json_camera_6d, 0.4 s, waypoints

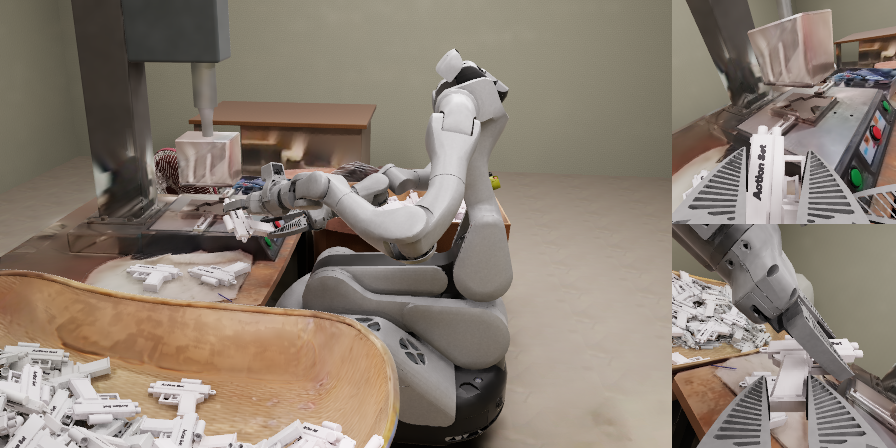R -186 10 1831, -91 33 -25, -41 -70 58, 46. L -268 -41 1836, -61 12 79, 80 6 60, 70. Camera 777, 0 -94 -34
{"right": {"position": [-0.186, 0.010, 1.831], "rotation": [-0.017, -0.631, -0.776, -0.408, -0.704, 0.581], "gripper": 0.046}, "left": {"position": [-0.268, -0.041, 1.836], "rotation": [-0.021, -0.991, 0.132, 0.796, 0.063, 0.602], "gripper": 0.070}}

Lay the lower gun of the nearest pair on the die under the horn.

{"right": {"position": [-0.187, 0.009, 1.833], "rotation": [-0.016, -0.632, -0.775, -0.410, -0.702, 0.582], "gripper": 0.028}, "left": {"position": [-0.268, -0.041, 1.837], "rotation": [-0.022, -0.991, 0.132, 0.796, 0.063, 0.602], "gripper": 0.088}}
